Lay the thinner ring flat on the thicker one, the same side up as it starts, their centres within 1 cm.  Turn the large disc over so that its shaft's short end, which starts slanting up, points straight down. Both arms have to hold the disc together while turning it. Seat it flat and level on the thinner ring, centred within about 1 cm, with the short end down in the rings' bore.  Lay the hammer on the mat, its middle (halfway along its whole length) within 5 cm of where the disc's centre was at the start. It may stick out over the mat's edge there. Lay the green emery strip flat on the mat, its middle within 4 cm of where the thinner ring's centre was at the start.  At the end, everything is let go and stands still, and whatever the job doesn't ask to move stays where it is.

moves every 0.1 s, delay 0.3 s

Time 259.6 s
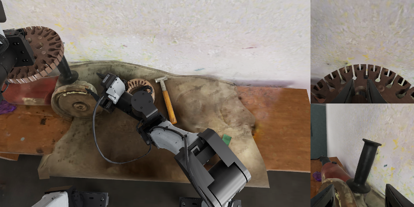C567 R457648330414494551552488585055 L425598336499536593600501501015

R546520503490503492500 L534498503508506500490
R546519502491503493500 L533492502509506500490
R546520502491503493500 L532488502510506499490
R546521502491504493500 L532487502511505499490
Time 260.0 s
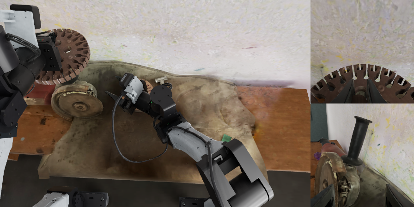C567 R470654330414509550549488586055 L441606339512538592599502486014

R546520501491503493500 L533489504511505499490
R545520500491503493500 L533493505509506499490
R546519500492503494500 L533496506507506499490
R546518499493503494500 L533497509507506499490
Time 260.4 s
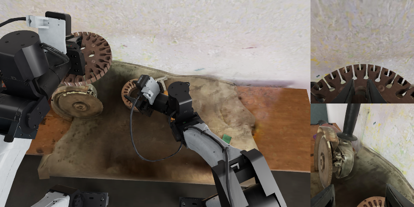C567 R482660330415521549548490587055 L453609340521535591597503476014

R546518499493502494500 L535499513507506499490
R546514497494502496500 L535503514506507499490
R546509496496502498500 L534507513506507500490
R546505496497501499500 L534507512506507500490
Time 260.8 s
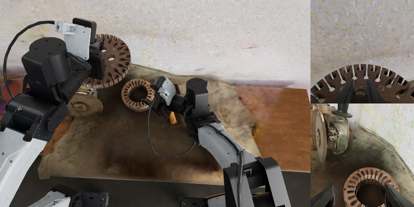C567 R496668329417532546546493588055 L466613341532533589594503465014

R545500493497501501500 L529512511506508499490
R544495492499502503500 L525515509506509499490
R544489493500502504500 L521518508506510499490
R530488496501502503500 L515522507506507499490
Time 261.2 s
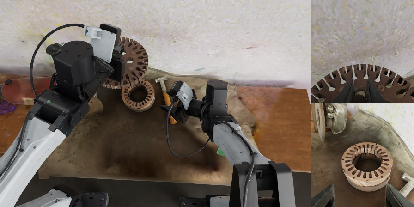C567 R513673325417537542545500589055 L478623344541533585589504455014

R516488502503502501500 L511523507506504499490
R506491503 L508524506506503498490
R506495503498504500500 L505523506506501498490
R507496503497505501500 L504522506506501498490
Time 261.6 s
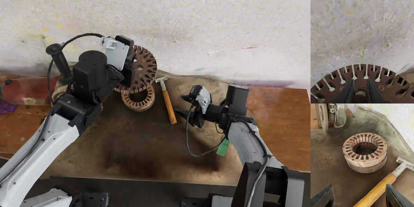C567 R520672322416534542544499590055 L482635346546534582587504450014

R507496504496505501500 L503519505506501498490
R507497504496505500500 L502507505506501498490
R507497504496506500500 L502502505507501498490
R507497504495506500500 L502496506508500497490
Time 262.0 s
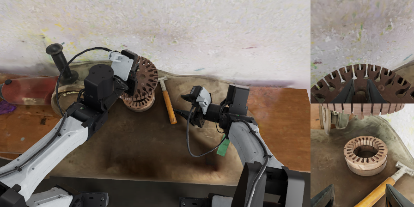C567 R520671322415533541543497590055 L483650347546534582586504449014

R508497504495506500500 L502493507508500497490
R508498504495506500500 L501494506507500497490
R507497505495506500500 L500494506507500497490
R507497505495506500500 L500493505506500497490
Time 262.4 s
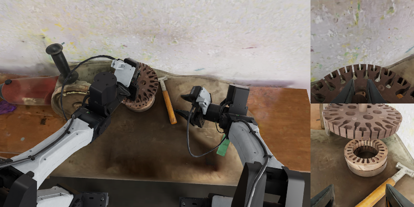C567 R520671322415533541542496591055 L483657347547534581586504449014

R508497505495506500500 L501492505506500498490
R508497505495506500500 L501490505507500497490
R507498504495506500500 L501489506507500497490
R507498504495506500500 L501489506507500497490
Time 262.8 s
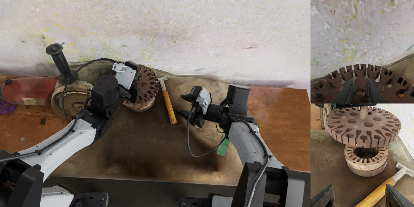C567 R520671322415533541542496591055 L483662347547535581586504448014

R507498504495506500500 L501487505507500497490
R507498504495506500500 L501485504506500497490
R507498504495506500500 L501483504506500498490
R507498504495506500500 L501481505507500497490
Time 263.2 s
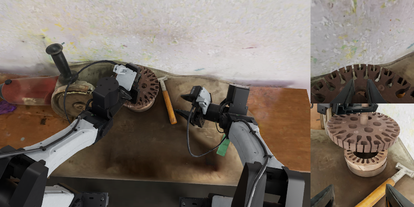C567 R520671322415533541542496591055 L484664347547534581586504448014

R507499504495506500500 L501481505507500497490
R506500504495505500500 L501481505507500497490
R504501503496504500500 L501481505507500497490
R503501502497503500500 L501481505507500497490
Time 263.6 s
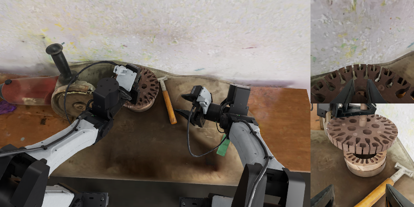C567 R521670322416533543544497590055 L484664347547534581585504448014

R503501502497502500500 L501481505507500497490
R502501502498502500500 L501481505507500497490
R502501502 L501483504505500498490
R502501502 L500488503503500499490
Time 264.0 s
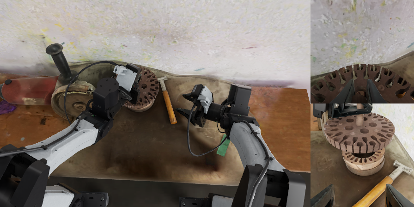C567 R521670323416533543545499589055 L484664347548533581585504448014

R502501502 L500491502
R502501502 L500490502
R502501502 L500490502503499499490
R502501502 L500490502503499499490
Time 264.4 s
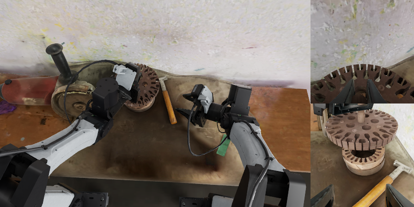C567 R521670323416533543546500589055 L484662347548531582585505448014

R502501502 L499490503
R502501501 L499490503
L500490502
L500490502
L499490503
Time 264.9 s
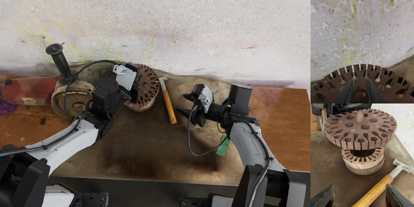C567 R522670323417534544547500588055 L484662347548531582585505448014

L499490503
L500499503504499498490
L501508503505500498490
L501521502504500498490
L500534499502500499490
L499541497
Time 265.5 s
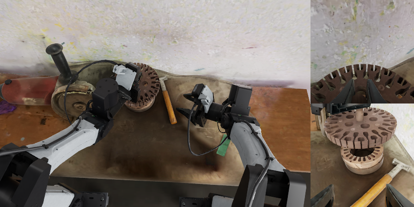C567 R522670323417534544547500588055 L485661349549524584586505448014

L499541497497500501490
L499531497
L499520498
L499513497499500500490
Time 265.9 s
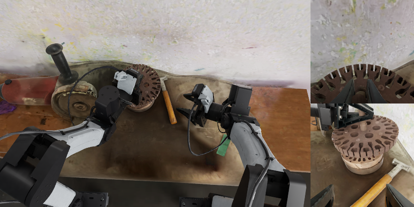C567 R522670323417534544547500588055 L485672349549523584586505449014

L498513496497500501490
L496522492494500503490
L495530490492500504490
L495533489491500504490
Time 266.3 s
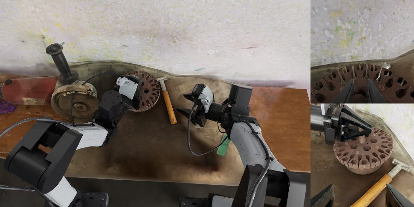C567 R522670323417534544547500588055 L484678348549526583586505448014

L494535488490500504490
L493539486489499505490
L493543485487499505490
L492546484486499506490
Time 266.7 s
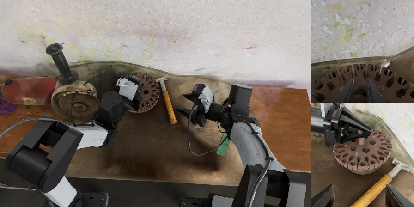C567 R522670323417534544547500588055 L484679348549526583585505448014

L491548483486499506490
L490550482485499506490
L490553481484499507490
L490556480483499507490
L489556480483499507490
L489557480483499507490
L490556480483499507490
L490556480483499507490
L490556480483499507490
L489556480483499507490
L489556480483499507490
L490557480483499507490
L490556479483499507490
L490556480483499507490
L489556480483499507490
L489556480483499507490
L490556480483499507490
L490556479483499507490
L490556480483499507490
L489556480483499507490
L489556480483499507490
L490556480483499507490
L490556479483499507490
L490556480483499507490
L489556480483499507490
L490556480483499507490
L490556480483499507490
L490556480483499507490
L489556480483499507490
L489556480483499507490
L490555480484499507490
L490555480484499507490
L490555480484499507490
L492540484488499505540
L493525488492499504540
L493532487489499505529
R498505504496506498487 L494531490489500505500
R496511509492513497487 L496525494491500504500
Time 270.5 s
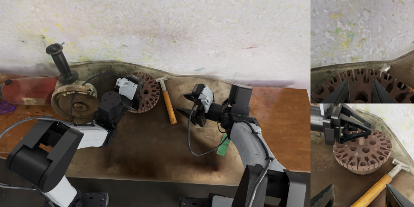C567 R522670323417534544547500588055 L485673349550518585586506449053

R496511507490512498494 L496531493489500505500
R494515506486513499500 L491534479485500506500
R495516508486515498500 L485539466481501508500
R494514507487514498500 L482542461480501509500
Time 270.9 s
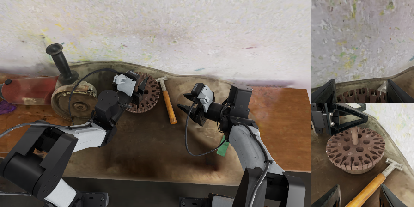C567 R522672325422537551555500584043 L485663350550509586586507449054

R495514508487515498500 L480548456478501509500
R497510506491511498500 L484563467476501510500
R498507503494507499500 L488570476477501510500
R499504501496504500500 L492576485477500510500
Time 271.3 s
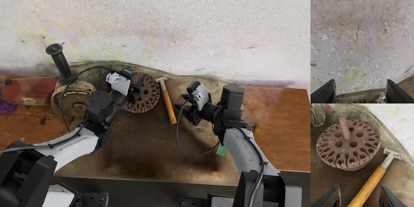C567 R521675327429544555564507577043 L482653343551507586585507448054

R497502500 L492581486476500510500
R496501500 L492580487476500510500
R496501500 L492580487476500510500
R496501499 L492579487476499510500
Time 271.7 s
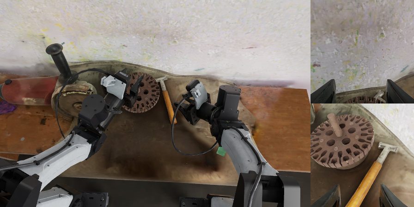C567 R521677328433547558569510572043 L481651340552507585585507448054

R496501499 L492579487476499510500
R496501499 L491579487477499510500
R496501499 L491578487477499510500
R496501499 L491579487477499510500
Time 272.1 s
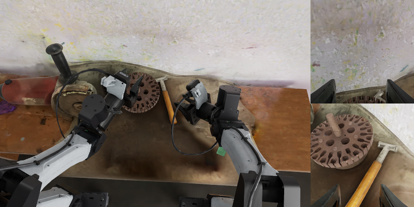C567 R521677328433547558569510572043 L481651340552507585585507448054

R496501499 L491578487477499510500
R497501500 L491578487477499510500
R500500500 L500500500500500500500
R500500500
L500513500495500502500
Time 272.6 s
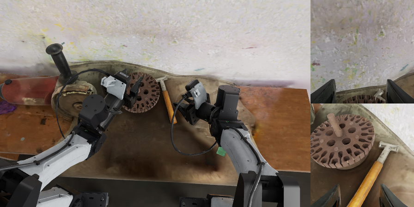C567 R521677328433547557569511572043 L481650340552505585585507448054

L500550501485500507500
L501567503480500509500
L501568503480500509500
L501568503480500509500
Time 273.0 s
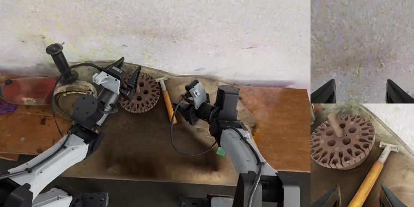C567 R520677328433547557569511572043 L481635340552488585586508449054

L501568503480500509500
R499506503497506498500 L501569503480500509500
R497512505494512497500 L501569503480500509500
R497518507491517496500 L501566502480500509500
R499521508489521495500 L501564502481500508500
R502521510488523494500 L500562501482500508500
R503523511488524494500 L500560501482500508500
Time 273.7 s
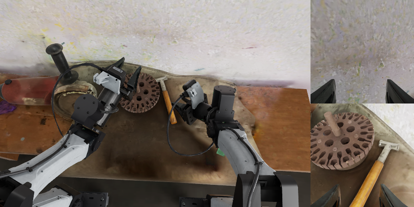C567 R518680329439552560575512565043 L481636340552490585585508449054

R505524512488525494500 L500560501482500508500
R505526513488525494500 L500560501482500508500
R505524516488526494500 L500559501483500508500
R504520518489525494500 L500559501483500508500
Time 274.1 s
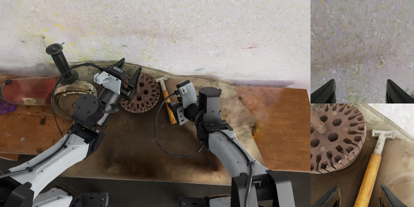C567 R516686330455563563587514548043 L481637340552491585585508449054

R502519523494519496500 L500559501483500508500
R501519524498513497500 L500559501483500507500
R500519521500508498500 L500559501483500507500
R498514518501505499500 L500552500485500507500
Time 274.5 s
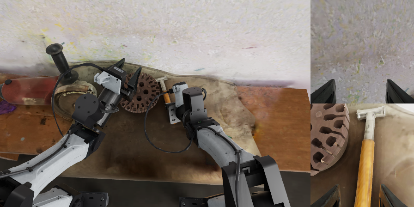C567 R515695332470572563595514529043 L481637340552492585585508449054

R496509517501503499500 L499546499486500506500
R496508516 L499545499486500506500
R496504514 L499544499487500505500
R496504513 L499542499487500505500
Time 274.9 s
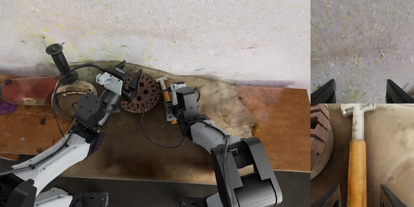C567 R515700335473573563596513525043 L481641340552495585585508448054

R496504513 L499542499488500505500
R497504513 L499542499488500505500
R497504512 L499542499488500505500
R496504513 L499542499487500505500
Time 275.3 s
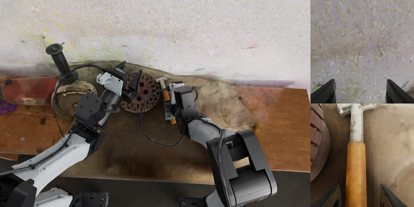C567 R514702337474573563596513525043 L481641340552496585585508448054

R496503513 L499542499487500505500
R497503511 L499542499488500505500
R499503508 L499542499488500505500
R499503507 L499542499488500505500
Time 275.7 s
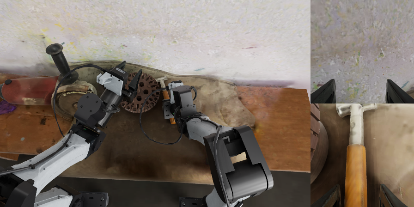C567 R514703338474573563596513525043 L481641340552496585585508448054

R499503507 L499542499488500505500
R500503507 L499542499488500505500
R500503507 L499542499487500505500
R499503507 L499542499487500505500
R499503507 L499535499490500504500
R500503507 L499528499492500503500
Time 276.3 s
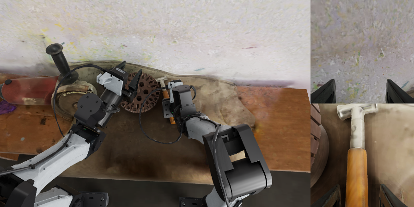C567 R513703339474573564596513525043 L481644340552498585585508448054

R499503507 L499528499492500503500
R500503507 L499526499492500503500
R499503507 L500526499492500503500
R499503507 L500526499492500503500
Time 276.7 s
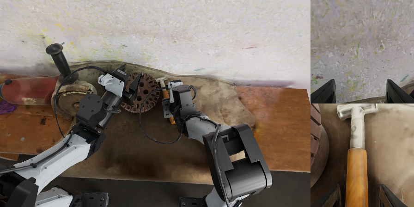C567 R513703339474573564596513525043 L481645340552500585585508448054

R499503507 L499526499492500503500
R500503507 L499526499492500503500
R499503507 L499526499492500503500
R499503507 L500526499492500503500
R500503507 L500526499492500503500
R500503507 L499522500494500502500
R499503507 L500519499494500502500
R499503507 L500518499494500502500
R499503507 L499516499495500502500
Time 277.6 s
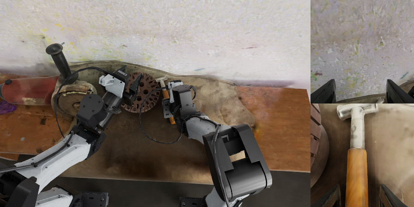C567 R513703339474573564596513525043 L481647340552502585585507448054

R500503507 L499516499495500502500
R500503507 L500516499495500502500
R500503504 L500515499495500502500
R500503504 L500516499495500502500
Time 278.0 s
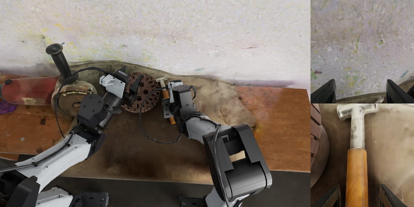C567 R513703339474572564596513525043 L481647340552503585585507448054

R500503504 L499515499495500502500
R500503504 L499515499495500502500
R500503503 L500515499495500502500
R500503503 L499514499496500501500
R501503502 L499514499496500501500
R501503502 L500514499496500501500
R501503502500501500460 L500514499496500501500
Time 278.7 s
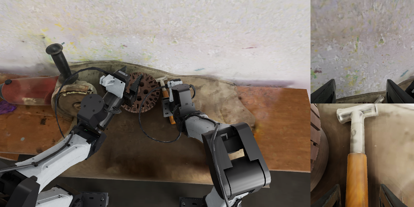C567 R513703340474572564596513525043 L481648340552503585585507448054

R501503502500501500460 L499515499495500502500
R501502502500500500480 L500515499495500502500
R501502501500500499480 L500515499495500502500
R501502501500501499480 L499514499496500501500
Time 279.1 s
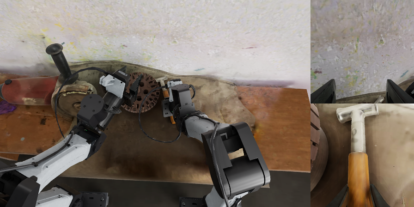C567 R513703340474572564596513524022 L481648340552503585585507448054

R507487500 L499514499496500501500
R512472499 L500514499496500501500
R524455497 L500515499495500502500
R532441500504500501490 L499515499495500502500
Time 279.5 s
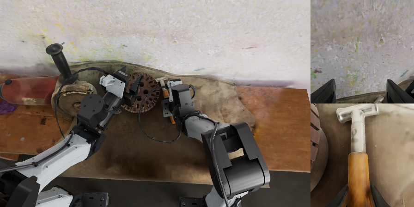C567 R513703339474573563596513524022 L481648340552503585585507448054

R525446509508500502490 L500514500496500501500
R509456515510498503490 L500514500496500501500
R499471512508496502490 L499514499496500501500
R498481507505496502490 L499515499495500502500
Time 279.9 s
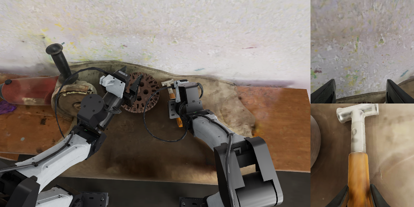C567 R522695335478577560597512519022 L481648340552503585585507448054

R498481507505497502490 L500514499495500502500
R499481507506498502490 L500514499496500501500
R499481508506498502490 L499513499496500501500
R500481508506498501490 L499513499496500501500
